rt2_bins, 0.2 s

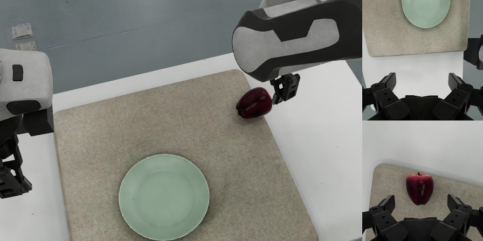R 484 -197 160, 1 1 -100, -95 -31 -1, 85. L 334 242 324, 2 -1 -100, -100 2 -2, 85. Camera 47 78 839, 50 -11 -86, -22 -97 0

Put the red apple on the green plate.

0 128 127 111 128 129 129 0 128 128 128 128 128 128 0
